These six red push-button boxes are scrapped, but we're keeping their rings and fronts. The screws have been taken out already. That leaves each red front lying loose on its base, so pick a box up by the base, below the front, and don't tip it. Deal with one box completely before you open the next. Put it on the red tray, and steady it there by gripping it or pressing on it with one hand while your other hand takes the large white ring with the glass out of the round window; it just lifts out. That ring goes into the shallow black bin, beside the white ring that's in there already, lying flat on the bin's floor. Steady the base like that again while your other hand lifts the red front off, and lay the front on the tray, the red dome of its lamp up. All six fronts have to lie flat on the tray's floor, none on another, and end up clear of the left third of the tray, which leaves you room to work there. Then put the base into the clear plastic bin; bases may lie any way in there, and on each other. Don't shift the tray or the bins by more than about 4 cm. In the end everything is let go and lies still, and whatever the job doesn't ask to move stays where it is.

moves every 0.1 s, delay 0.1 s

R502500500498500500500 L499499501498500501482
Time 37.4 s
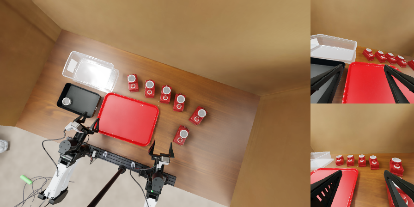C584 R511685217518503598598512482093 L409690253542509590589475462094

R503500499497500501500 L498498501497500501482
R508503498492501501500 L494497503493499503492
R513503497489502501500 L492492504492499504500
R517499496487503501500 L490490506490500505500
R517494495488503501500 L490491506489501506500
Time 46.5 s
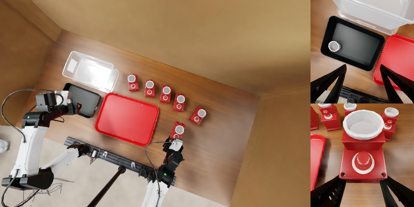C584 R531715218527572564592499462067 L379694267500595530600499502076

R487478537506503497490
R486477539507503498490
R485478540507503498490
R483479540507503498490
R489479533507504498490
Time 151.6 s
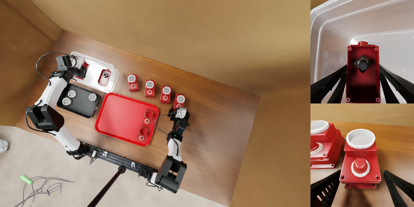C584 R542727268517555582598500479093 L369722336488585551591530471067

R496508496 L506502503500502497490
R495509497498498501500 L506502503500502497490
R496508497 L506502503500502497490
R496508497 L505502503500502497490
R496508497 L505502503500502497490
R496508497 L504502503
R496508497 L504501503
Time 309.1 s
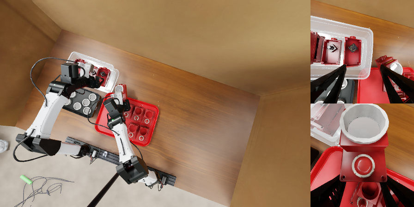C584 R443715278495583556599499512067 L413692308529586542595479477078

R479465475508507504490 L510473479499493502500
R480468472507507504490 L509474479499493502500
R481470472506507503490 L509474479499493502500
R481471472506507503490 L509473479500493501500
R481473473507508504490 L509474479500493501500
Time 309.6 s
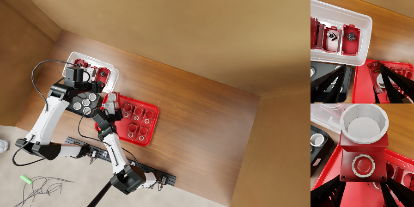C584 R432714264496582557600498509067 L416690299519592535598485485078

R482474474507508504490 L509475479500493501500
R486486480506507503490 L508476480500493501500
R490498487506507503490 L508476480500493501500
R493508491505507502490 L508476480500493501500
R496503497505506502490 L507477486501494500500
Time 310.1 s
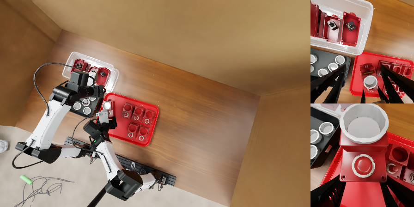C584 R423717252497582558600499506067 L418688290511595529599491492078

R500503501504505501490 L508480481500493501500
R503503504503504500490 L509483474498492502500
R503503505503503500490 L511494466495492503500
R503504505503503500490 L510502466494492503500
R503500505503503500490 L505502474495493502500
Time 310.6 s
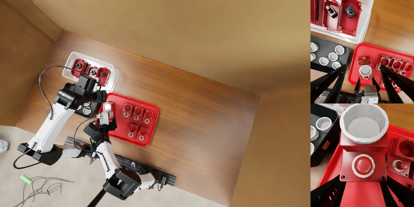C584 R422722250498581558600500504067 L421688281503598521600498497078

R502500505503503500490 L506514475492494500500
R502499506504502501490 L509521478490496498500
R502500505504502500490 L511524478489497498500
R503501504503502499490 L512524482490498497500
R502501505503502499490 L512525484490499497500
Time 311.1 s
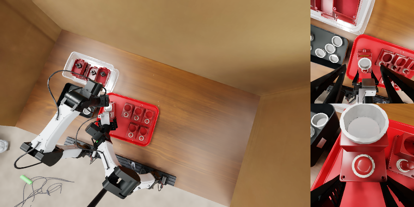C584 R422726250498581558600500504067 L422694275499599513600501502078

R501499505503502500490 L510524484490499497500
R501497505503502500490 L509518486491499497500
R501496505503502500490 L508515487492499498500
R501496505503502500490 L507514489493499498500
R501496505503502500490 L506515488494499498500
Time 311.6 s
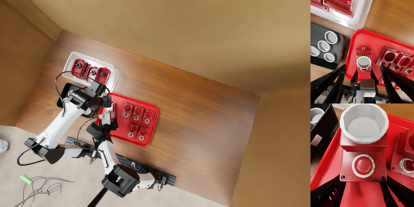C584 R422728250498581558600500503067 L423700273498600506600501502078

R502497505503502500490 L506514489494499498500
R502498504503502500490 L506512489494499499500
R503501503503502499490 L506511490494499499500
R503501503 L506510490495499499500
R503500502 L506508490495499498500
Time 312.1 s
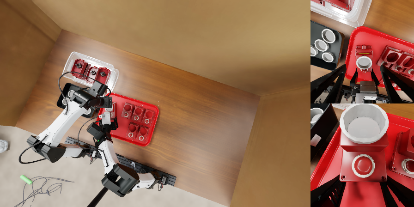C584 R422729251498580559600500503067 L423703272497600503600502502078

R504500502 L506506490496499498500
R503499502 L507506491496499498500
R504499502 L506505491496499498500
R504499502 L507505491496499498500
R503499502 L507505491496499498500
R503499502 L507505491496499498500
R504499502 L506505491496499498500
R504499502 L506505491496499498500
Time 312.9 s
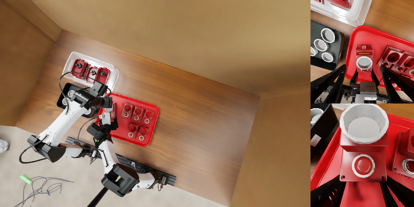C584 R422729251498580560600500503067 L423704272497600502600503502078

R503499502 L505504492497499498500
R504499502 L505504493497499498500
R504499502 L505503493497499498500
R503499502 L505503494498499498500
R503499502 L505503494
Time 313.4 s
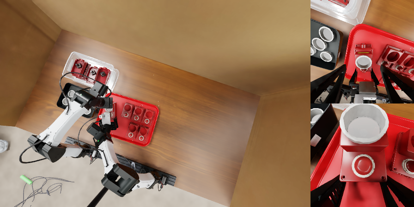C584 R422729251498580560600500503067 L423704271498600501600502502078

R503499502 L504503494
R504499502 L504502494
R503499502 L504501494
R503499502 L504501494
R503499502 L504501494
R503499502 L504501494
R503499502 L504501494
R503499502 L504501495
R502499501 L503500497
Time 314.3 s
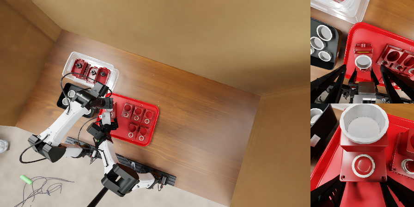C584 R422729251499580560600500503067 L424705270498600500600502502078

R502499501 L501499499
R502499501
R502499501
R502499501 L500502498
R502499501 L500506496
R502499501 L500511494
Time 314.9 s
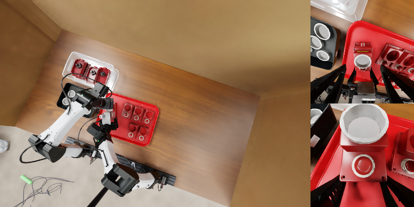C584 R422729251499580560600500502067 L424706269499600499600501503078

L501512494
L500510494
L500506495
L500504496
L501500498
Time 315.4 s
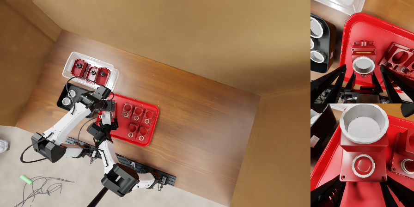C584 R423729251500579561600499502067 L424713267498600498600502503078

R499501500 L501500498
R499502499 L501500499
R499503499 L501501499
R499504499 L501499499
R499504499 L501496500
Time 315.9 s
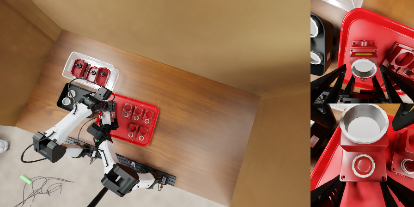C584 R423729251500579561600499502067 L424716266498600498600502503078

R499504499 L501494500
R499504499 L501493501
R499504499 L501493501
R499504499 L501493501
R499504499 L501494501
R499504499 L501494501
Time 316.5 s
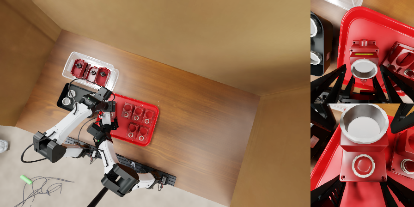C584 R423729251500579561600499501067 L424717266498600498600502503078

R499504498 L501495501
R499504498 L501496500
R500504498 L501497500
R499503498 L501497500
R500503498 L500497501
R500503498 L501496501
R499503498 L501496501
R499503498 L501496501
R499503498 L500496501
R499503498 L501496501
R499503498 L501497501
R499503498 L500498501
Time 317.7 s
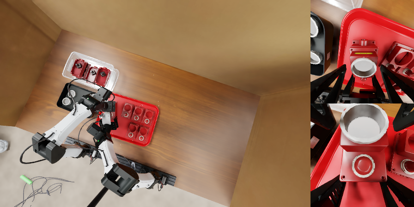C584 R423729251500579562600499501067 L424716266499600499600501503078

R499503498 L500497501
R500503498 L500498501
R500503498 L500498501
R500503498 L500497501
R500503498 L500498501
R500503498 L500498501
R500503498 L501496501
R500503498 L502495502
R500503498 L502495502
R500503498 L502496502
R500503498 L502496503
R500503498 L502496503
R500503498 L502496503
R500503499 L502496503
R500503498 L502496502
R500503498 L502496503
R500503498 L502496503
R500503498 L502496503
R500503498 L502496503
R500503498 L501496503
R500503498 L501496503
R500503498 L502496503
R500503498 L502496503
R500503498 L502496503
R500503498 L502496503
R500503498 L501496503
R500503498 L501496504
R500503498 L501497503
R500503498 L501497503
R500503498 L501498502
R500503498 L501498502
R500503498 L500498502
R500503498 L500498502
R500503498 L500498502
R500503498 L500498502
R499502499 L501498502500500500468
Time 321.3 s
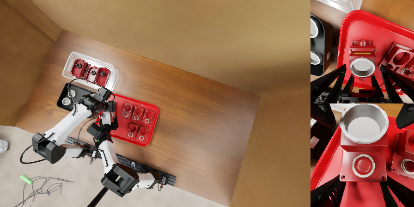C584 R423729251500579562600499501067 L424715266499600499600501503078

R499501499 L500498502500500500468
L500499501500500500485
L500500500500500500495
R500500499 L500488501501500499494
R500499500500500500490 L501475503503500498495
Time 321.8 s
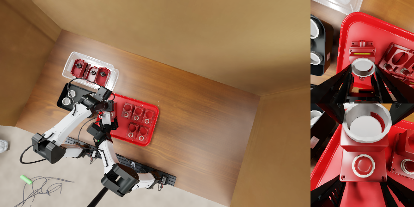C584 R423729251500579562600499501067 L425714267500600500600501503052

L498463506504500498505
L495456509504500498500
L495470508
L483482511502498499500
L469489512501497501500
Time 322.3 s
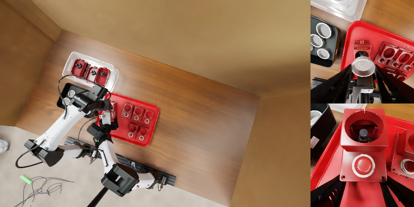C584 R423729251500579562600499501067 L424701268502600503600498504052

L459497513501494502500
L458502514502493502500
L456510511501493504500
L466514505499495504500
L465519503497495505500
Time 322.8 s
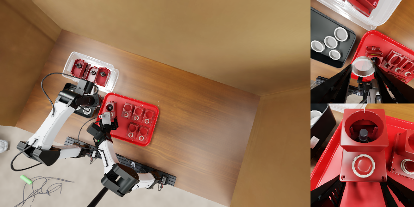C584 R423729251500579562600499501067 L410700274501600504599498516052

L462522504497494505500
L455527506496492506500
L463524502496494506500
L463524503496494505500
L460526504496493504500
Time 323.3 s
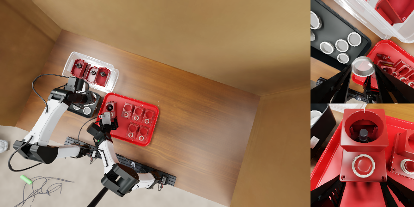C584 R423729251500579562600499501067 L398704277500600505596499528052

L454527506495491504500
L454526507495491504500
L455523510497491504500
L455520514499491503500
L466516510498495503500
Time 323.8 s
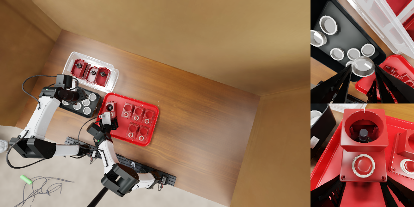C584 R423729251500579562600499501067 L382709283498600507590499543052

L467519509498494503500
L465523511498493503500
L459527512498491503500
L468523507497494503500
L479526501496498502500
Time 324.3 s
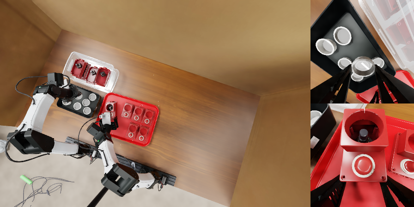C584 R423729251500579562600499501067 L370714287497600508584498554052

L487528498496500502500
L489533495495500502500
L490536488492500502500
L491535485491500501500
L491532486492500501500
